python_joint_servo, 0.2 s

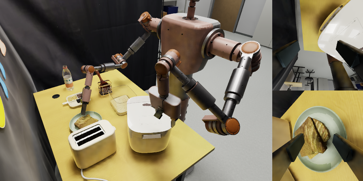R joints 137 -79 -108 -60 40 71 25, 661 -207 68, 46 40 -79, -15 -85 -51, 60. L joints -143 -71 133 -106 -73 130 -80, 421 308 285, -21 -4 -98, 17 -99 0, 78. Camera 857 722 847, -46 -69 -56, -83 55 0
right.servo_j([2.390, -1.386, -1.881, -1.039, 0.698, 1.231, 0.438])
right.gripper.move(0.060)
left.servo_j([-2.496, -1.241, 2.314, -1.851, -1.276, 2.263, -1.396])
left.gripper.move(0.078)

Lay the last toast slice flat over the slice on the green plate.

right.servo_j([2.390, -1.385, -1.884, -1.038, 0.693, 1.235, 0.440])
left.servo_j([-2.494, -1.244, 2.317, -1.858, -1.271, 2.259, -1.402])
